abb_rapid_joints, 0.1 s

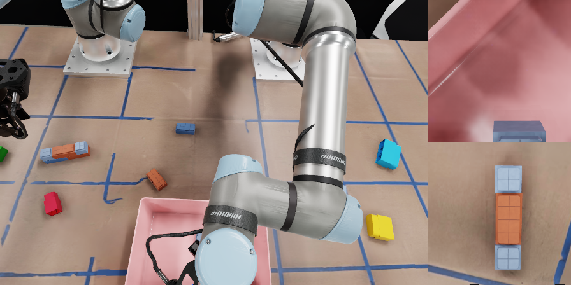R joints 68 -91 116 -115 -90 234, 468 -420 181, 0 0 -100, 97 24 0, 50. L joints -103 -148 -43 -79 90 33, 793 56 74, 0 0 -100, -71 -70 0, 31. Camera 812 19 714, -49 6 -87, 2 100 6
T_ROB_R: MoveAbsJ [67.9,-91.2,116.0,-115.4,-89.9,234.0], vmax, fine, tool0;
T_ROB_R: g_MoveTo 49.7;
T_ROB_L: MoveAbsJ [-102.9,-147.7,-43.1,-79.0,90.1,32.7], vmax, fine, tool0;
T_ROB_L: g_MoveTo 31.3;

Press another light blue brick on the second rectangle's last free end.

T_ROB_L: MoveAbsJ [-99.2,-135.8,-58.3,-75.7,90.0,11.9], vmax, fine, tool0;
T_ROB_L: g_MoveTo 0.0;
